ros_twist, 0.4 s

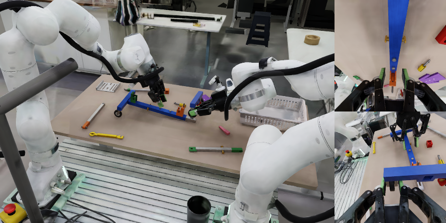R 332 -127 115, -6 89 -46, 98 -3 -18, 30. L 418 43 79, -1 -39 -92, 100 -1 -1, 41. Camera -731 -326 829, 80 24 -55, 29 -96 0

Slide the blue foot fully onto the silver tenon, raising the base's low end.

right_twist: {linear: {x: 0.011, y: -0.025, z: -0.088}, angular: {x: 0.04, y: -0.27, z: 0.02}}
right_gripper: {position: 0.001}
left_twist: {linear: {x: 0.000, y: 0.000, z: 0.000}, angular: {x: 0.00, y: 0.00, z: 0.00}}
left_gripper: {position: 0.040}
